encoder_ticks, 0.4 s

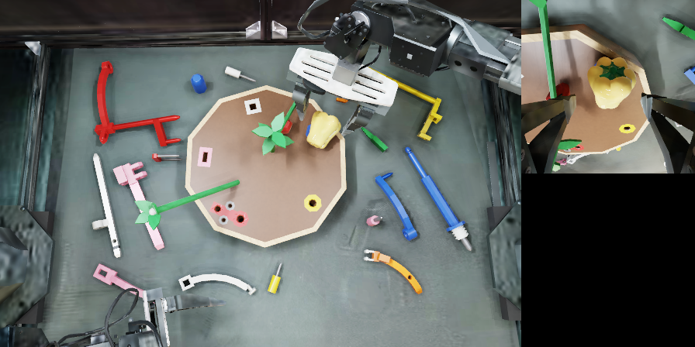R joints -40 21 -1 16 74 70, 224 -92 102, -23 11 -97, -40 -92 -1, 63. L joints -34 14 55 -52 -59 11, -93 70 86, 17 -94 -30, 97 21 -12, 63. Camera 2 5 718, 22 1 -98, -1 -100 -1
1598,2288,2033,2228,2885,2845,63,1660,2209,2679,1454,1373,2169,63

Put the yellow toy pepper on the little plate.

1596,2290,2045,2230,2868,2837,63,1660,2209,2679,1454,1373,2169,63
